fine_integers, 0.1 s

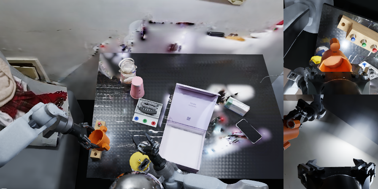R 348 8 308, 56 57 60, -22 -60 77, 101. L 344 199 229, -3 -58 -81, 93 28 -23, 85. Camera -31 -5 1344, 49 0 -87, 3 -100 1
34848,835,30756,6117,10639,23943,10076,34360,19949,22911,15443,22333,-7419,8455

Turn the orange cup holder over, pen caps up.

34839,834,30751,6124,10652,23948,10062,33540,21532,20664,15620,22892,-6726,4323
